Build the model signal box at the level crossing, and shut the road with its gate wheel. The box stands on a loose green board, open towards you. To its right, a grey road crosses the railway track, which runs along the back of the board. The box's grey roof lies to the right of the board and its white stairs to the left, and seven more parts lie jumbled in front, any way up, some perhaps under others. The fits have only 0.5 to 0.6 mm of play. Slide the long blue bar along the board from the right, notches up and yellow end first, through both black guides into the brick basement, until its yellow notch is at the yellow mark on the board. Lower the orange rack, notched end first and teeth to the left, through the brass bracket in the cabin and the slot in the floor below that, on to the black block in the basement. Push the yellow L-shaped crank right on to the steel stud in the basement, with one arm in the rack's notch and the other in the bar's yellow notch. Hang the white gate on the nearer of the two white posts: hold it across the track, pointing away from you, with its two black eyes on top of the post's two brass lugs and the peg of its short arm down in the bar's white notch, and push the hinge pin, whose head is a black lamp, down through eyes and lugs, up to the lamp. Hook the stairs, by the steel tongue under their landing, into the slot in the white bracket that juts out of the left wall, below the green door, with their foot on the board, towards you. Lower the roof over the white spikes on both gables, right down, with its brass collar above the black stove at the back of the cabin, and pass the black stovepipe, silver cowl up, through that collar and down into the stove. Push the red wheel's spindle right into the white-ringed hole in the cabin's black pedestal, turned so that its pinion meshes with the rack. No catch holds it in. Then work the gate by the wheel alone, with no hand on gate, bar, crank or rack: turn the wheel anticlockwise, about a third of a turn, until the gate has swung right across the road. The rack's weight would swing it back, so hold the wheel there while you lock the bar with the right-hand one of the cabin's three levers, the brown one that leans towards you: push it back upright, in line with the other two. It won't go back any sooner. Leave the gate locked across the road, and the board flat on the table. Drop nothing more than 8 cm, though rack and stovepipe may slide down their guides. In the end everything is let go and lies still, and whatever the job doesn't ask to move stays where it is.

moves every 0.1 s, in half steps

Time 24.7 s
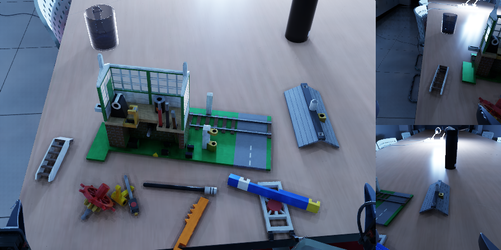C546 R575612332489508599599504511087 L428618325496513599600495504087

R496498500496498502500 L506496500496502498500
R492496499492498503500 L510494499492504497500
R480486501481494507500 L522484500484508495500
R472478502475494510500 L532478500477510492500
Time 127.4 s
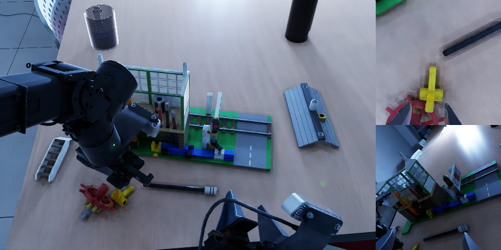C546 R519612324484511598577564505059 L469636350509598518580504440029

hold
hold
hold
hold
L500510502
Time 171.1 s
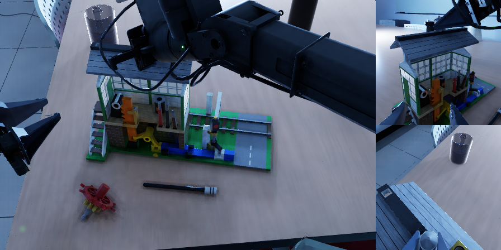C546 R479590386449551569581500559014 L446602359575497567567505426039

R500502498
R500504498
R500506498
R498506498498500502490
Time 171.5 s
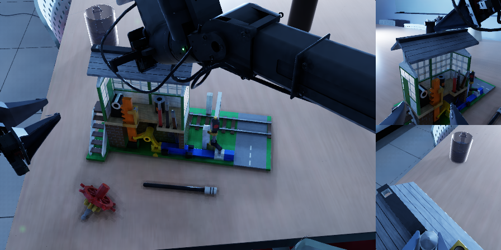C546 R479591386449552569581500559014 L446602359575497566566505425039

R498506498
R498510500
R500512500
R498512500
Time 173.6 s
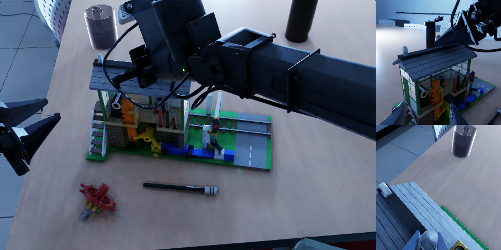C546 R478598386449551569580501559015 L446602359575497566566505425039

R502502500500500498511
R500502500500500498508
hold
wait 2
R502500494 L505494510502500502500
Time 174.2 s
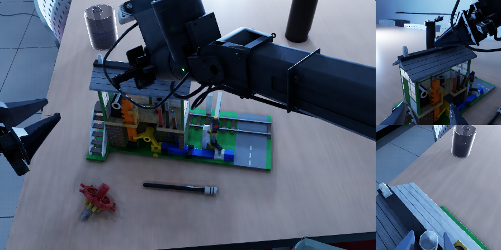C546 R478598386449551569581501559024 L446602359575497566566505425039

R507496490 L513490521506502504500
R515488481500500502500 L527484538510504507500
R522478474 L536478551511504509500
R518478479 L529482544510502507500
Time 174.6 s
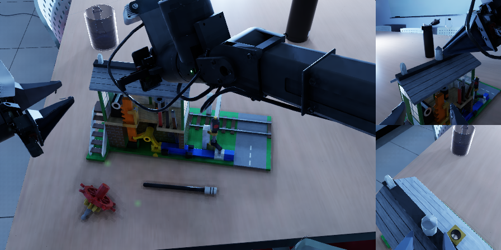C546 R481597383449552569580501559024 L451599365577497563563512423039

R523482484504498506500 L533484543509502509500
R533488482503498510500 L543480547511504509500
R540482481505496512500 L550476552513504511500
R523482490505498510500 L528488532508500507500
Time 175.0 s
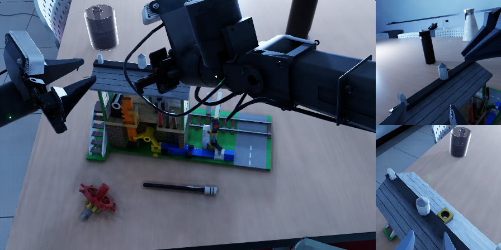C546 R488593379446547569580503560024 L460594375580497560560522423039

R527488490507496515500 L532488528508502507500
R541498485509494517500 L546480535512504507500
R553490486511494521500 L559474542515504509500
R531484494511496517500 L534486527510502507500
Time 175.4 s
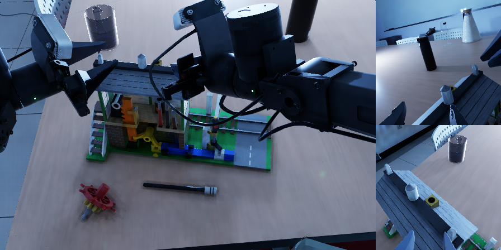C546 R496592377441539571578508562024 L468591382582496558556530423039

R529488484511494515500 L534486525508502507500
R542498471513492517500 L550482530509502509500
R556496470515492519500 L566476533513504509500
R531490482511494515500 L541488521510502507500
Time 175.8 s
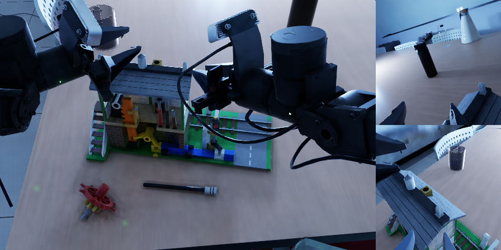C546 R505592372435528571576510565024 L478588387584496555552538423039

R530494474511494513500 L537488519508500505500
R541502459513492513500 L551480522512502507500
R556502454517492515500 L569474523513504509500
R532494470513494511500 L543486513508502507500
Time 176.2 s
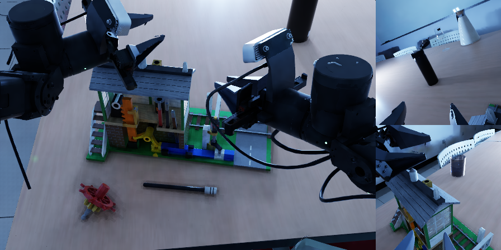C546 R513593365431518571573510568024 L487584390585496552548545425039

R527496466513492509500 L541488511508502505500
R538506453513492509500 L553482514512502505500
R546510445515492511500 L569478513514504507500
R529502462513494509500 L548484507510502507500
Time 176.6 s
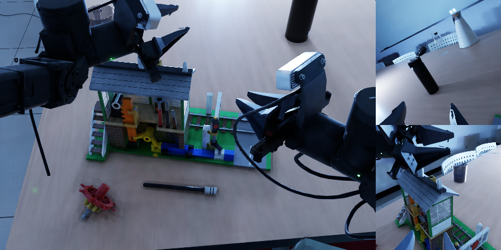C546 R521594357428508569570509571024 L498581393587496550544552427039

R523502464514492507500 L546486505510502507500
R529508454512492507500 L558482506512502507500
R534512446514492507500 L574478503514504507500
R523508458512494505500 L576478498514504507500
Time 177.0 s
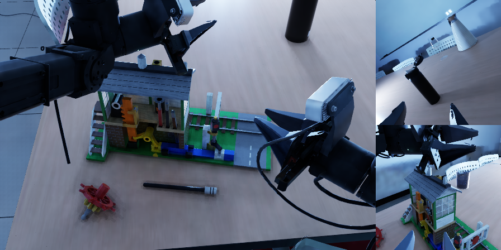C546 R526596349426500567567506574024 L509578393588496547539560430039

R514504471508496503500 L572480497514504507500
R512504477506496502500 L573480495514504507500
R507506486 L573482493513502509500
R500506494 L573486489511502509500
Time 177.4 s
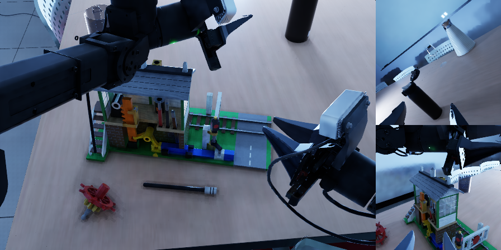C546 R528595345425496566566504575024 L524575392590497543533568435039

R500504498 L561490490509502509500
R500508498 L553510494499500512500
R500508498 L548528500491496515500
R500508498 L536554501480492521500
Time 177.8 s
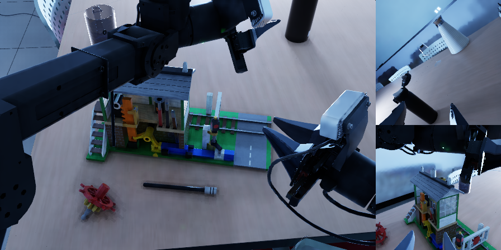C546 R528596345425496566565503576024 L534578391590505543527570434039

R500506500 L522572504472490524500
L510578503470488526500
L504580498470488528500
L504550496481492517500
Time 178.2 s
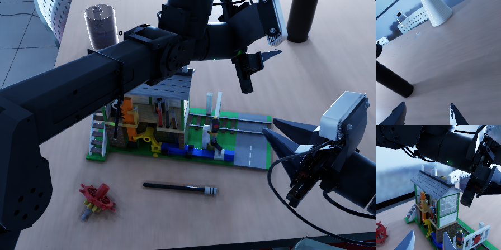C546 R528596345424496565565504576024 L537592391585528545521560423039

L501548492483494519500
L499556490478492522500
L499544488483494517500
L497552482482496521500
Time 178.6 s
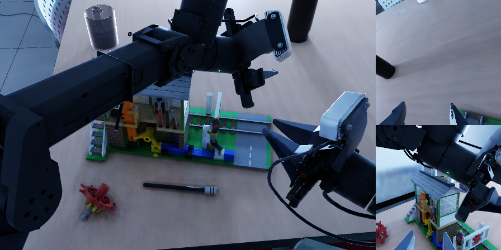C546 R528596345424496565565504576024 L536601389579542544517554417039

L493558479480494525500
L495544484485496519500
L492548477482496521500
L486552473480496525500
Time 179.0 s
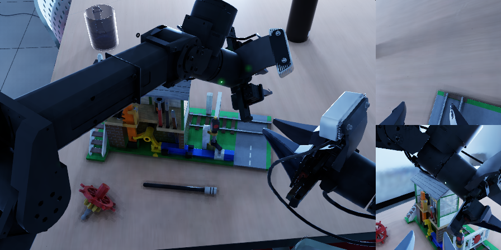C546 R528596345424496565565504576024 L534611385570559540513545411039

L489538479487496519500
L486542471484498523500
L480548466482496529500
L471558456477498534500
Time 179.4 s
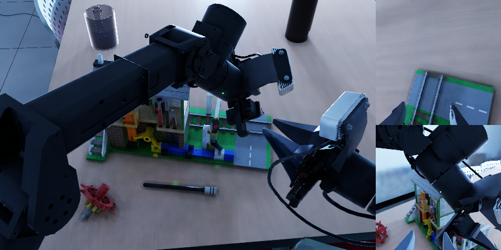C546 R528596345424496565565504576024 L531620380559574534508536407039

L468562450475498536500
L464554447477500536500
L460548445479500537500
L456542443479502539500
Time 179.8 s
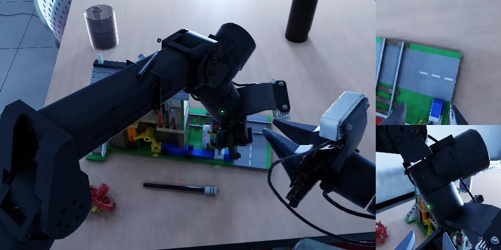C546 R528596345424496565565504576024 L525629372542588523502525403039

L454536443479502539500
L454530444479504537500
L458522449482504533500
L463516457486504527500
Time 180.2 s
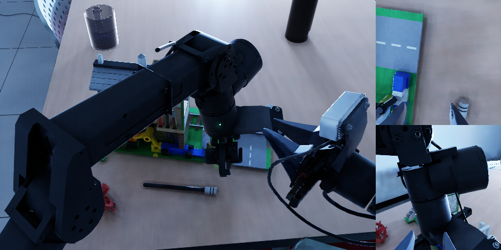C546 R528596345424496565565504576024 L517635361520597510495511401039

L470510466488504521500
L476506472493502518500
L478504476493502516500
L482502479493502514500
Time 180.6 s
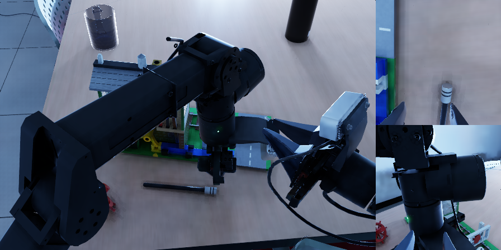C546 R528596345424496565565504576024 L513636357510599505493506400039

L485500483495502510500
L487502485495502508500
L489500485495502508500
L487498485495502510500
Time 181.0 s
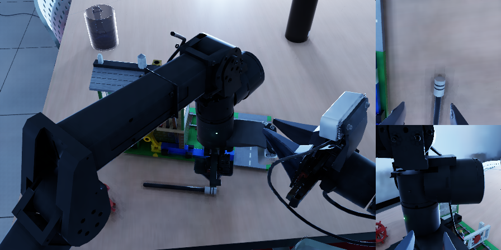C546 R528596345424496565565504576024 L511637356507600503492503400039

L487500483495502510500
L491502485497502508500
L495500492
L496496496
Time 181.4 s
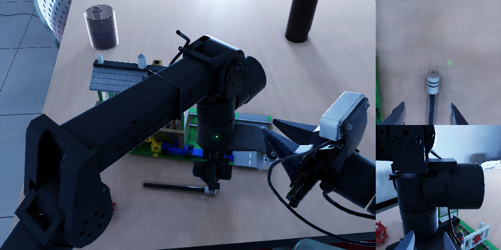C546 R528596345424496565565504576024 L510637354503600501491502400039

L496494498
L496494496
L496494496
L498494498
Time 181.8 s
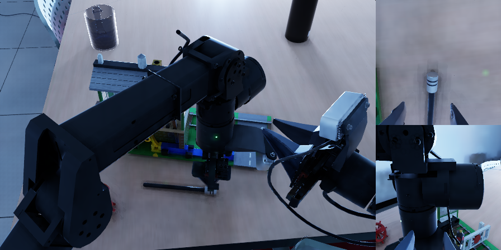C546 R528596345424496565565504576024 L509637354502600501491501400039

L500494498
L500496498
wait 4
L500498500
L500498500500502500500
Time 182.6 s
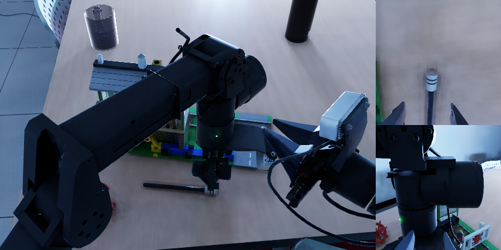C546 R528596345424496565565504576024 L510637353502600501490502400039

L500498500
hold
hold
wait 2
L500512500
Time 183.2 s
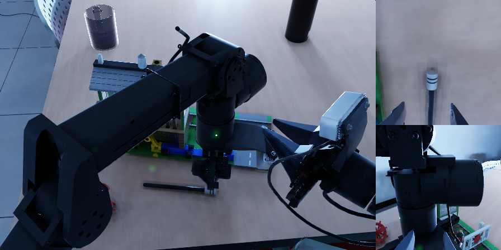C546 R528596345424496565565504576024 L509637353502600501490501401039

L500522500
L504532502
L504532504
L504528504
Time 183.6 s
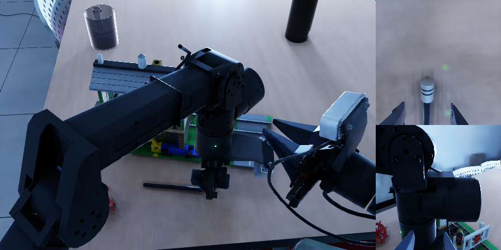C546 R528596345424496565565504576024 L509643353501600500489500401039

L506522504
L504516506
L504514504
L502514504
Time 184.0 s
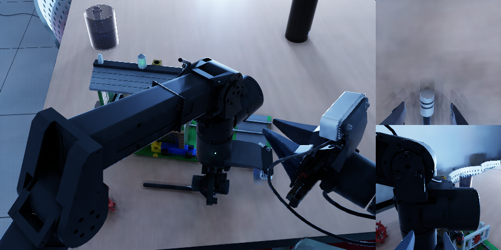C546 R528596345424496565565504576024 L509646353502600501489501401039

L502514502
L502508502
L502506504
L502506504
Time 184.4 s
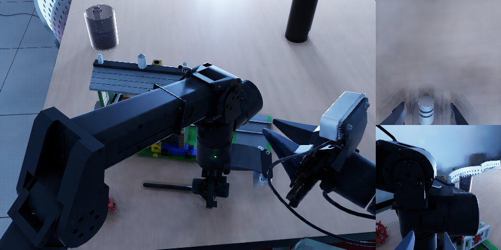C546 R528596345424496565565504576024 L510648353502600501489501401039

L502504502
hold
hold
hold
hold
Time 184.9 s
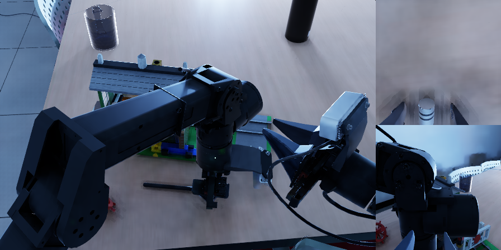C546 R528596345424496565565504576024 L510649353502600501489501401039

hold
hold
L500500502502502500461
L500500500500502500461
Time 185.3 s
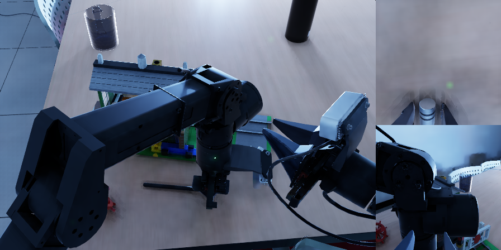C546 R528596345424496565565504576024 L510649353502600502489502401018

L500500500500500500476
L500500500500500500488
L500500500500500500488
L500500500500500500488
L500494500
L500490498
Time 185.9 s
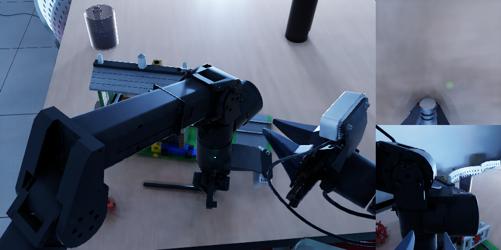C546 R528596345424496565565504576024 L510648353502600502489502401012

L498474498
L498460498
L491446507506492502490
L485442511512488505490
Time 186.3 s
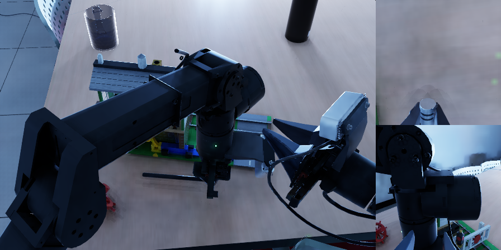C546 R528596345424496565565504576024 L509641355502600505490505401013

L478442522520480505490
L476442530528476504490
L471442536532472502490
L471444538534470500490
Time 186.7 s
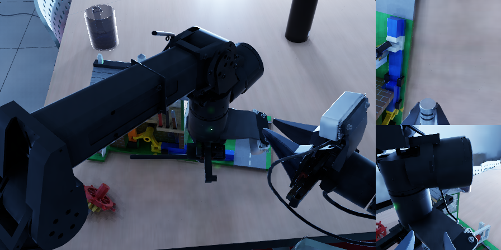C546 R528596345424496565565504576024 L505629359498598522504522402013

L471444538534468498490
L469444536534468498490
L467442534536468497490
L466442532536468495490
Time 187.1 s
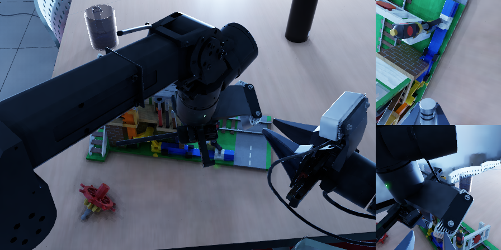C546 R528596345424496565565504576024 L500620364494592538519539410013

R489504507500502500500 L466438532535468493490
R479508513500504500500 L464438529535468493490
R466510522502508502500 L462438523535466493490
R456510527504510502500 L460438521535466491490
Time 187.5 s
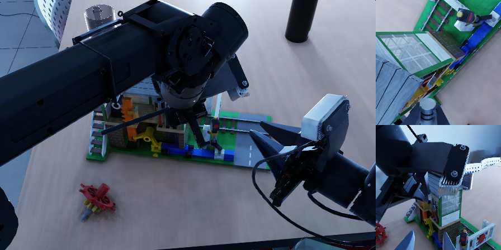C546 R523600347426498567567506574024 L493607368488581557539556427013

R462508523504510502500 L464440523537468489490
R471504518506508502500 L466440526537470489490
R487498511504506502500 L471442534537470489490
R496494504 L477444538537472487490
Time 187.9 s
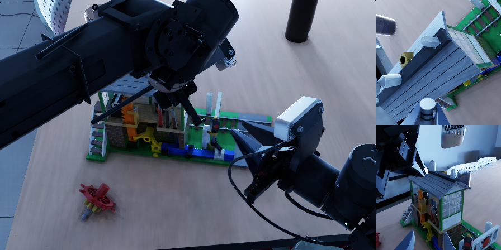C546 R518602350428497570570506572024 L487596372483569570554566448013

R500492502 L481448543539472485490
R500492502 L483446545539472485490
R500492502 L481444543539472483490
R500492502 L479442539539474483490
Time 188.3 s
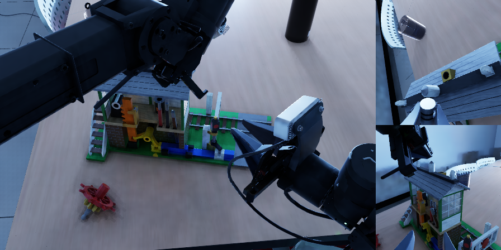C546 R518602350429497570570505571024 L485588378477554581567569473013

R500494500 L477440534539472483490
L476440530539472483490
L472442526538472481490
L470440524538472479490
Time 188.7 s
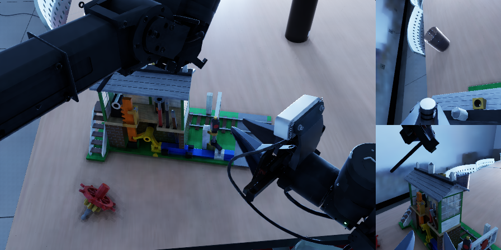C546 R518601350429496570570505571024 L481578383469538587576565498013

L469442518538472479490
L469444514538472479490
L467444510538472479490
L466446506536472479490
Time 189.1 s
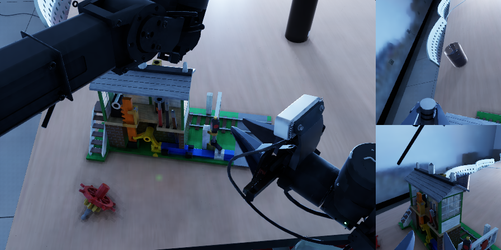C546 R518601350429496570570505571024 L476569386459524588581553523013

L462448501536472477490
L462450499536472477490
L462452495536472475490
L463456491536474475490
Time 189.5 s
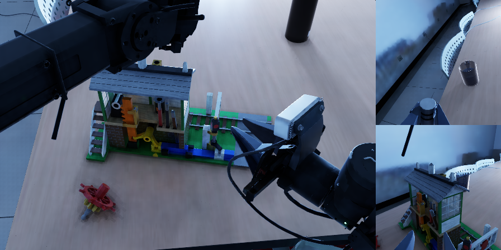C546 R518601350429496570570505571024 L470561386448513584582535545013

L478468494532482474490
L496478500530490474490
L529500508528504476490
L551512514524516478490
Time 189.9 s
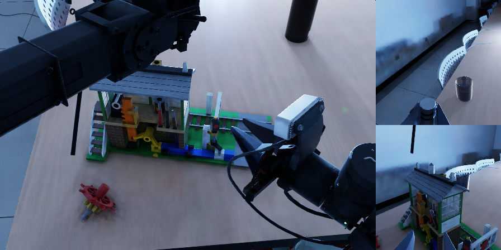C546 R518601350429496570570505571024 L471558386447506584584515552013

L543510511517514485490
L539514511513514489490
L537516511511514491490
L541516511511516493490
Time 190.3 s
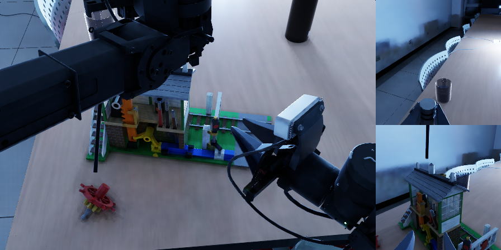C546 R518601350429496570570505571024 L479560387455503589589506545013

L535514509509514493490
L522508506506508494490
L518510505504506494490
L516514507504506496490
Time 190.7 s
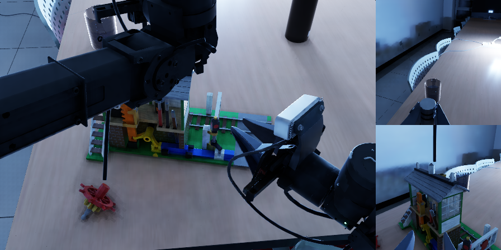C546 R518601350429496570570505571024 L482562388460502592592502540013

L518516507504506496490
L518514507506506496490
L514512505504504496490
L510512505
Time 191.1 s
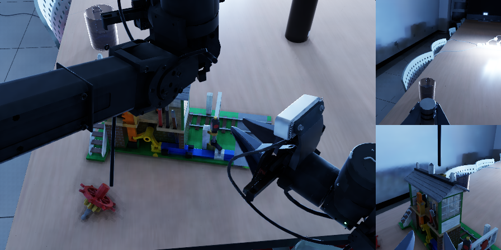C546 R518601350429496570570505571024 L484564388462500593593500538013

L508514505
L506510504
L506508504
L504504504
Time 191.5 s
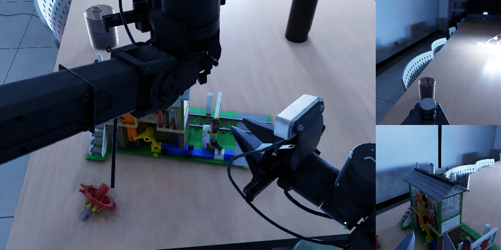C546 R518601350429496570570505571024 L485565388463501593593501537013

L504504504
L504504504
L504504504
L502502502
hold
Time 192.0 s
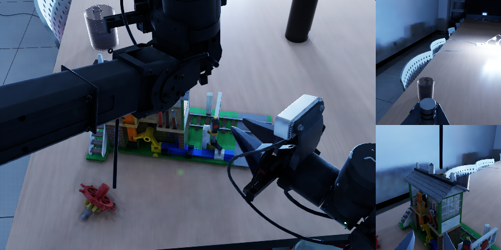C546 R518601350429496570570505571024 L485565389463500593593500537013

hold
hold
hold
L500504500
L500506500
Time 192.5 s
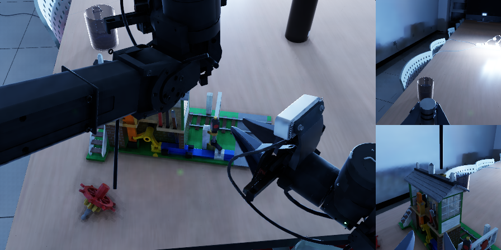C546 R518601350429496570570505571024 L485566389463500593593500537013

L500508500
L502510500
L502512498
L500512498
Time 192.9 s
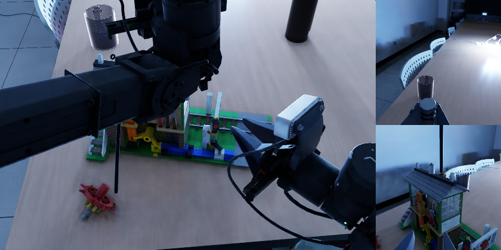C546 R518601350429496570570505571024 L485568389463500593593500537013

L500510498
L500508500
L502508500
L502512500
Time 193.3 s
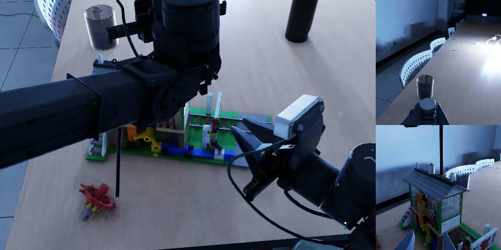C546 R518601350429496570570505571024 L485569389463500593593499537013

L500512500
L502510500
L502504498
hold
